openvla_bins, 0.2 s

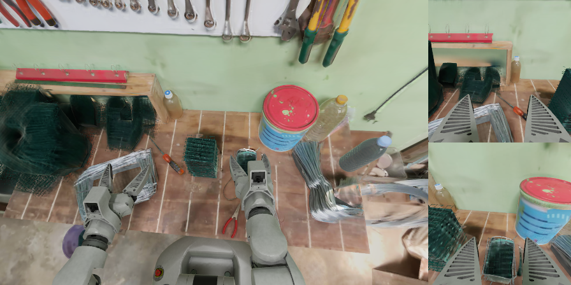R 111 53 727, 2 -49 87, 100 -5 -5, 97. L -276 81 719, 4 -66 75, 100 0 -5, 119. Base. Camera 857, -6 -39 -92

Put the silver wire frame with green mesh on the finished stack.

128 137 111 128 128 128 210 128 128 128 128 128 128 252 128 128 128
